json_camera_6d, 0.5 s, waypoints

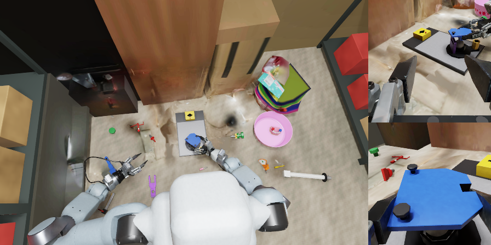R 59 114 1446, -76 -48 44, 64 -67 37, 76. L -233 201 1272, 70 -53 49, 69 68 -25, 55. Camera 1493, -1 -34 -94
{"right": {"position": [0.059, 0.114, 1.446], "rotation": [-0.120, -0.568, -0.814, 0.640, -0.671, 0.374], "gripper": 0.076}, "left": {"position": [-0.233, 0.201, 1.272], "rotation": [0.196, -0.512, -0.836, 0.691, 0.677, -0.252], "gripper": 0.055}}

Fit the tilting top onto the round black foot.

{"right": {"position": [0.063, 0.115, 1.447], "rotation": [-0.114, -0.579, -0.808, 0.642, -0.663, 0.385], "gripper": 0.090}, "left": {"position": [-0.233, 0.214, 1.275], "rotation": [0.226, -0.510, -0.830, 0.668, 0.701, -0.249], "gripper": 0.024}}
